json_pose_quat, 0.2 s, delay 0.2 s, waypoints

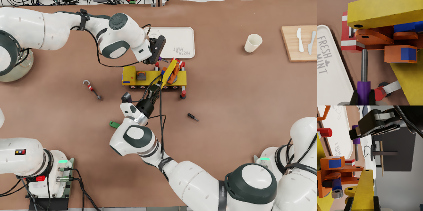R 333 12 171, 86 -48 -15, 13 -8 99, 27. L 512 24 127, 16 -38 -91, -85 42 -32, 16. Camera -86 10 1033, 35 1 -94, -1 -100 -1
{"right": {"position": [0.333, 0.012, 0.171], "rotation": [0.561, 0.655, 0.384, 0.331], "gripper": 0.027}, "left": {"position": [0.512, 0.024, 0.127], "rotation": [0.028, 0.495, -0.844, 0.207], "gripper": 0.016}}

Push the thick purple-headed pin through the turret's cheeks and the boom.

{"right": {"position": [0.333, 0.012, 0.159], "rotation": [0.561, 0.654, 0.385, 0.332], "gripper": 0.000}, "left": {"rotation": [0.029, 0.495, -0.843, 0.207], "gripper": 0.000}}
